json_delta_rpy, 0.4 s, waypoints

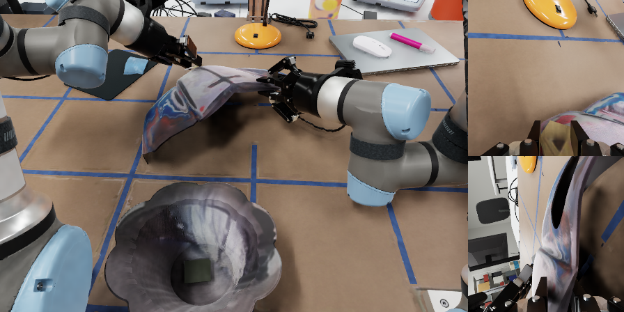R 507 -15 87, 67 66 -34, -33 -15 -93, 22. L 615 155 72, 44 -58 -68, -35 -81 47, 30. Camera -68 11 481, 68 5 -73, 6 -100 -1

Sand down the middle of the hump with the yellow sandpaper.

{"right": {"rotation": {"roll": -0.1, "pitch": 0.4, "yaw": 0.0}, "grip": 0.00}, "left": {"position": {"x": 1.9, "y": 2.0, "z": -2.1}, "rotation": {"roll": -0.6, "pitch": 0.5, "yaw": 0.0}, "grip": 0.00}}
